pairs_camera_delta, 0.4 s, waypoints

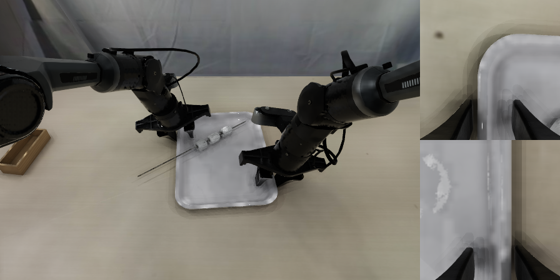R 118 79 587, -23 58 78, 97 10 21, 34. L -65 -16 687, 22 44 87, 97 -21 -13, 34. Camera 491, -2 -71 -71

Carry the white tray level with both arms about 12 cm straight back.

R: position x=+4 y=-12 z=-21 rotation rx=-0.3 ry=+0.3 rz=+0.0 grip=+5 | L: position x=-6 y=-12 z=-21 rotation rx=-0.5 ry=-0.9 rz=-1.3 grip=+6
